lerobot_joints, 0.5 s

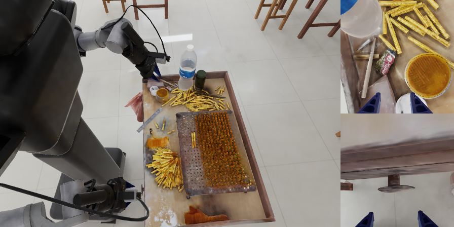R joints 28 -29 21 -121 -20 42 -73, 199 -176 -47, 50 28 -82, 8 -96 -28, 44. L joints 15 32 8 -144 26 87 86, 291 317 115, 52 2 -85, -19 -97 -14, 31. Camera 356 -321 825, -1 53 -85, 100 2 0
{"right_j1.pos": 28.3, "right_j2.pos": -29.1, "right_j3.pos": 21.5, "right_j4.pos": -120.7, "right_j5.pos": -19.6, "right_j6.pos": 42.1, "right_j7.pos": -72.9, "right_grip.pos": 42, "left_j1.pos": 15.0, "left_j2.pos": 31.9, "left_j3.pos": 7.8, "left_j4.pos": -143.5, "left_j5.pos": 26.1, "left_j6.pos": 87.3, "left_j7.pos": 85.9, "left_grip.pos": 30}

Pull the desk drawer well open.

{"right_j1.pos": 19.0, "right_j2.pos": -23.4, "right_j3.pos": 23.5, "right_j4.pos": -107.1, "right_j5.pos": -18.3, "right_j6.pos": 39.1, "right_j7.pos": -74.0, "right_grip.pos": 41, "left_j1.pos": 13.4, "left_j2.pos": 33.6, "left_j3.pos": 7.4, "left_j4.pos": -140.2, "left_j5.pos": 26.6, "left_j6.pos": 87.2, "left_j7.pos": 87.6, "left_grip.pos": 16}
